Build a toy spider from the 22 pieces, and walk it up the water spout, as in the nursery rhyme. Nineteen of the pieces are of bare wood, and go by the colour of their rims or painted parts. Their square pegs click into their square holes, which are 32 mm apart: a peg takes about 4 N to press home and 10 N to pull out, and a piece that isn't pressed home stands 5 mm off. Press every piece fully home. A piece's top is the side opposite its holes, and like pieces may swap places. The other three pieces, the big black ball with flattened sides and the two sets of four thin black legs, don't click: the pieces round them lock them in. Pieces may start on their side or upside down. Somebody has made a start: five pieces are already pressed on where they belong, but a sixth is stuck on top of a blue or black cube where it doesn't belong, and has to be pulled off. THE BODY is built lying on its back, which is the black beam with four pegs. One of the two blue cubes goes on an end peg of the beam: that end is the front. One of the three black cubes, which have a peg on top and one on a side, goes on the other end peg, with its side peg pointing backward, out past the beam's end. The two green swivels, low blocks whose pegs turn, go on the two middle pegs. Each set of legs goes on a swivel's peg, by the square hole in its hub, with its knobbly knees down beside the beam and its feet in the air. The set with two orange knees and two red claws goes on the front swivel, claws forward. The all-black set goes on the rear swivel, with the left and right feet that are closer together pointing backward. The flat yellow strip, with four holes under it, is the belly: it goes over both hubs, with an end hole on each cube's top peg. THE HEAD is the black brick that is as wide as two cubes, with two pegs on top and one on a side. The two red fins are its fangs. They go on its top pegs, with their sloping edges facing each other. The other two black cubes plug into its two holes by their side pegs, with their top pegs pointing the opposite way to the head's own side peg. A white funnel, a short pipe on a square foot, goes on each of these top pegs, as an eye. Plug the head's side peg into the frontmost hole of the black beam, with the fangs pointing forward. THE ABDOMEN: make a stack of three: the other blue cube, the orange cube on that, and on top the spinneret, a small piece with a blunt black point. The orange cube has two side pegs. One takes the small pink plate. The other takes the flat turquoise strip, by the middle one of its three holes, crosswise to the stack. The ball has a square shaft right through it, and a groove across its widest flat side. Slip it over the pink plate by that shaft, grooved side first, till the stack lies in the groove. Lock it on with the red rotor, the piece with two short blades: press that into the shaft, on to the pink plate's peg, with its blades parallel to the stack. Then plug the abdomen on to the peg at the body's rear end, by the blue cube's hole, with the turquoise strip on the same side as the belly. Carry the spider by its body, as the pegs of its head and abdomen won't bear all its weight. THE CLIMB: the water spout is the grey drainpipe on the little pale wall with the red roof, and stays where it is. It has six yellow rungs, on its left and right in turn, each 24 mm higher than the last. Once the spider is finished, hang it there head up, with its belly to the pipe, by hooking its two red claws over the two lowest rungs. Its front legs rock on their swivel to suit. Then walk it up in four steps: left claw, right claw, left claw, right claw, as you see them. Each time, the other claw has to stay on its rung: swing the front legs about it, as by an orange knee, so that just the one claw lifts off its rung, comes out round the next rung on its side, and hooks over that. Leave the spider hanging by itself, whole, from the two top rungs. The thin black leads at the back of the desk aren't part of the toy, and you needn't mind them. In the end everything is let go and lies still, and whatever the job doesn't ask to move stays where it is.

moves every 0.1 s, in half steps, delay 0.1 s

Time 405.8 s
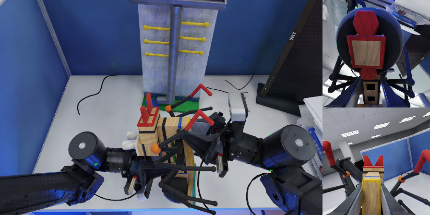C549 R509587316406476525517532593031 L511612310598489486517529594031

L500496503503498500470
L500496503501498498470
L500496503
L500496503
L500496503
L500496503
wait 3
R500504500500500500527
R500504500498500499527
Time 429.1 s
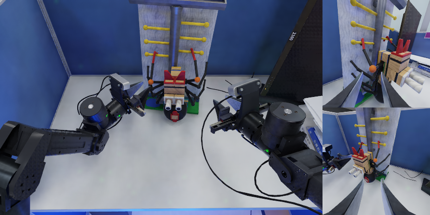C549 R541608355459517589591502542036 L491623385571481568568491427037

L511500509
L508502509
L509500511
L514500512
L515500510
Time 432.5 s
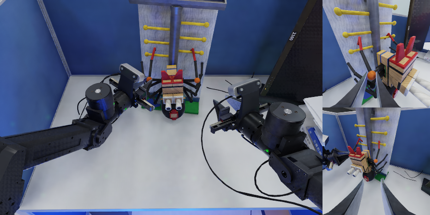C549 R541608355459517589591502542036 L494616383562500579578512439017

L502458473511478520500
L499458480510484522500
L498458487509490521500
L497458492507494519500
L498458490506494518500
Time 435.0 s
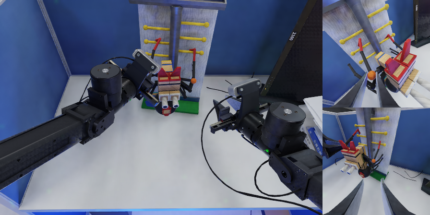C549 R541608355459517589591502542036 L494603379549516586575543449017

hold
hold
hold
L495496509497508500500
L490492515497516500500
L490490518494520500500
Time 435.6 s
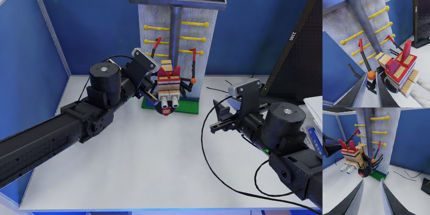C549 R541608355459517589591502542036 L493602380551515585574542448017

L491498519493520502500
L493514520491520498500
L496528520491522492500
L499534520489522488500
L500534518489522488500
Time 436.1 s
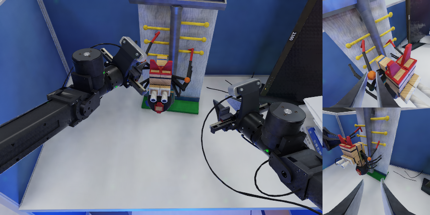C549 R541608355459517589591502542036 L489600385563514576568537437017

L502536513489516491500
L506538505489512491500
L508532499491506495500
L508532499493506496500
L508536499492506493500
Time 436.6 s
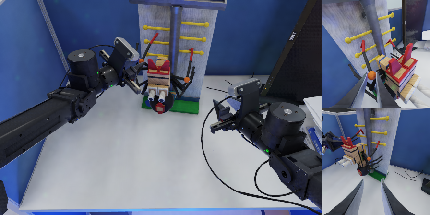C549 R541608355459517589591502542036 L488602388569510571566530431017

L508536499492506493500
L508538499491506495500
L508540499491508495500
L508540499491508495500
L507534498493506499500
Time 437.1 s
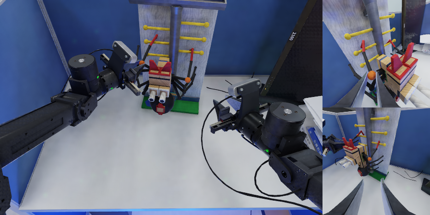C549 R541608355459517589591502542036 L488605388571506570567525430017

L508530497493504502500
L508530497492504503500
L508530497492504503500
L508530497492504503500
L508528497492504503500
L507526495492504503500
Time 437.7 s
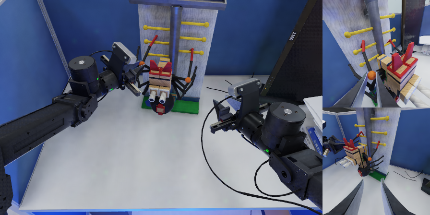C549 R541608355459517589591502542036 L488606389572505570567524429017

L507522495493504502500
L507516495496504502500
L505510497
L503506497
L503502497
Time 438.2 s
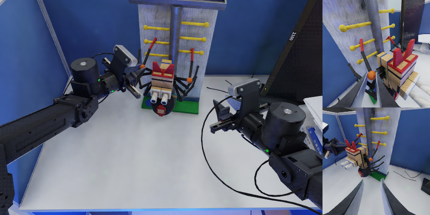C549 R541608355459517589591502542036 L489608388572507569566522428017

hold
hold
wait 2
R490504518503500505500 L501498498500500500519
R481506537509498511500 L501498498500500500519
R478506544514496515500 L481496489500498500512
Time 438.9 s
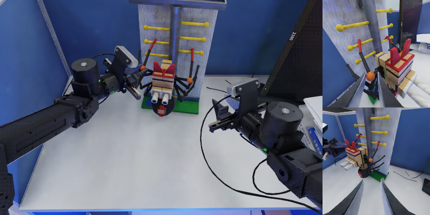C549 R540609357459516590591503542036 L490609387574507567564522426029

R478500541517496517500 L456498481499494502500
R480498536517496517500 L446490461493492499500
R482500530515496516500 L443484453489488498500
R487496521512498510500 L455490464489488498500
R488498516512498510500 L459498462483484496500
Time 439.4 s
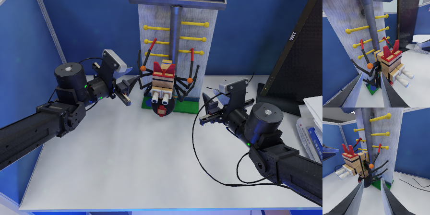C549 R535612366455503589589508545036 L483605378573508567565521427036

R488502516514496512500 L454506452473480495500
R488504514511496512500 L456500456474480493500
R490504512511496512500 L457504461477480493500
R490504512512496510500 L459516465477480496500
R491508508511496509500 L464514471480482499500
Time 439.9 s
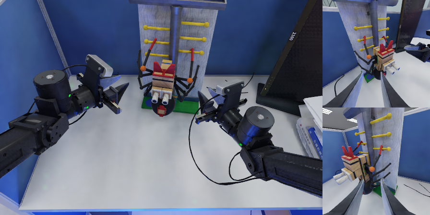C549 R532615370453493588587511548036 L476603366568515572572508431036

R491508508512496510500 L474512491487486500500
R489510506512494513500 L483514501492490501500
R493506502509496511500 L486514507494492500500
R493496505508498507500 L486512507494492500500
R491490511505500504500 L486510507494492500500
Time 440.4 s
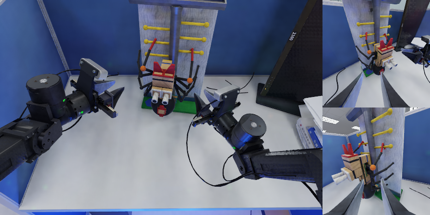C549 R530618372451483586585514551036 L474603363565518573574504433036

R491494513 L486510507494492500500
R493496515503500503500 L490508505497494500500
R493500515 L495504503
R494496513 L496500502
R495492509
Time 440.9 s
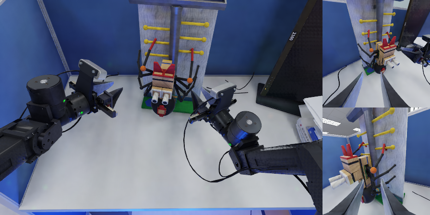C549 R528618375450481585584514552036 L472605364563520575576503435036

R499496504
hold
hold
hold
hold
R495498512
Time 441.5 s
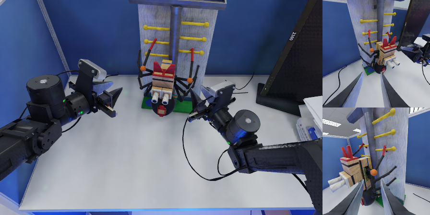C549 R528617376450480585584514552036 L472605364563520575576503436036

R489498522501500498500
R488498524
R490500521501500498500
R491500516
R496500510
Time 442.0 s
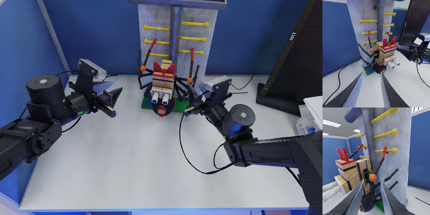C549 R525616380450480584584514553036 L472605364563520575576503436036

R495498509
R495498512
R495500509
R495500509
R494498510
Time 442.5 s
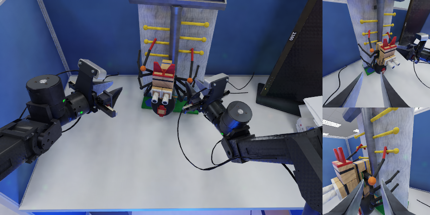C549 R524616383450480584584514553036 L472605364563519575576503436036

R496500507500502500494
R500500503500502500494
R500500500501502498488
R500500500501500498488
R500500500501500498488
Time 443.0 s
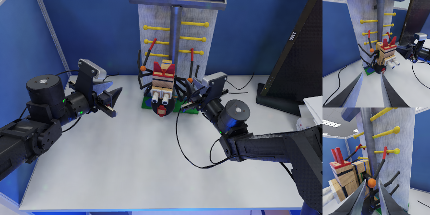C549 R524616384451480585584514552022 L472605364563519575576503436036

R500500500501500498488
R502498501500500500490
R502498501500500500494
R500500500500500500494
R500500500500500500494
